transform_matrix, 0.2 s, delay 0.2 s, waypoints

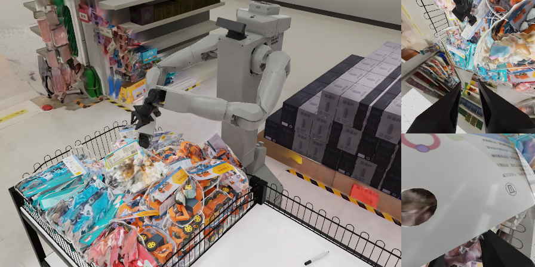R 668 -378 129, 61 -38 -70, 47 -54 70, 35. L 709 -132 544, 35 -47 -81, 12 88 -46, 34. Camera 1569 1067 1482, -62 -55 -56, -67 75 0
right matrix: 0.643 0.468 0.606 0.668 0.751 -0.542 -0.377 -0.378 0.152 0.698 -0.700 0.129; gripper: 0.035
left matrix: -0.930 0.116 0.349 0.709 -0.065 0.881 -0.468 -0.132 -0.362 -0.458 -0.812 0.544; gripper: 0.034

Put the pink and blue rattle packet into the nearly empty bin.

right matrix: 0.638 0.471 0.609 0.670 0.755 -0.537 -0.376 -0.376 0.150 0.700 -0.698 0.125; gripper: 0.000
left matrix: -0.931 0.110 0.349 0.708 -0.072 0.881 -0.468 -0.132 -0.359 -0.461 -0.812 0.543; gripper: 0.036
